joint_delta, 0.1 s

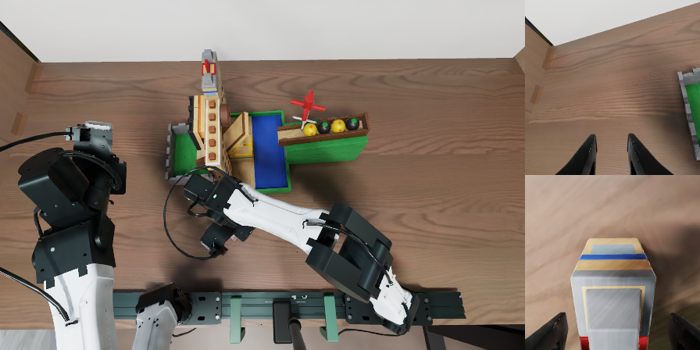R joints 61 126 94 -58 0 -81, 207 115 41, 1 1 -100, 62 78 1, 59. L joints 19 53 51 -28 -1 29, 297 363 291, 80 31 -51, 9 -91 -41, 20. Camera 60 37 806, 34 2 -94, 0 -100 -2

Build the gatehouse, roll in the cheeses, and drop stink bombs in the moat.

R502504499500501499501 L500500500500500500499
